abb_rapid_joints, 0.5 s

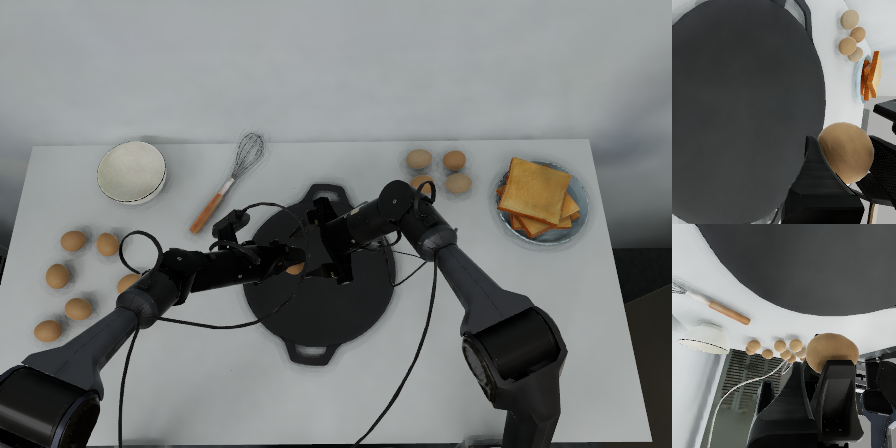R joints 23 116 -86 52 61 68, 343 13 139, -11 73 -68, -95 -27 -14, 64. L joints -20 101 -54 -81 34 32, 342 38 117, 30 -70 -65, 7 -66 75, 41. Camera 67 -48 985, 36 1 -93, -2 -100 -1
T_ROB_R: MoveAbsJ [22.8,115.5,-85.6,51.9,60.5,68.4], vmax, fine, tool0;
T_ROB_R: g_MoveTo 63.7;
T_ROB_L: MoveAbsJ [-20.2,100.5,-53.7,-80.7,33.7,32.2], vmax, fine, tool0;
T_ROB_L: g_MoveTo 40.8;

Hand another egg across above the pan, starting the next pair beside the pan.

T_ROB_R: MoveAbsJ [25.8,118.6,-85.1,53.8,56.0,66.8], vmax, fine, tool0;
T_ROB_R: g_MoveTo 52.9;
T_ROB_L: MoveAbsJ [-20.2,100.4,-53.7,-80.7,33.7,32.2], vmax, fine, tool0;
T_ROB_L: g_MoveTo 36.0;
